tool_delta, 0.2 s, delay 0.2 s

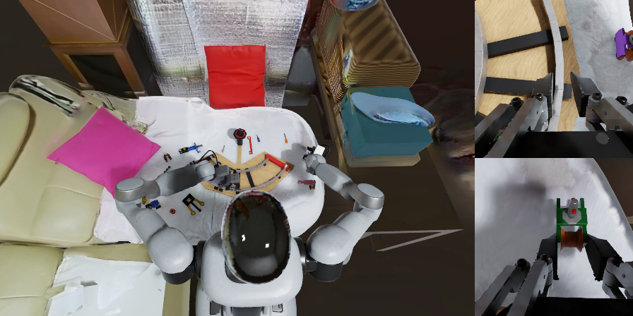R 435 1354 719, 16 84 52, 90 9 -42, 30. L 2 1295 506, 57 82 2, 6 -1 -100, 23. Camera 1396, 0 88 47, 100 1 0

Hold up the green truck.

R508499512500500501470 L500500500500500500501
